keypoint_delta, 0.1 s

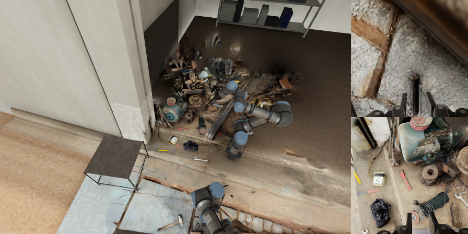R 326 1159 1158, -41 88 25, 55 2 84, 26. L 243 1852 303, 6 100 6, -75 9 -65, 29. Camera 1882, 0 76 65, 100 0 0

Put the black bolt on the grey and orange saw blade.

R500500500498500496502500504 L502511501496499497503499503
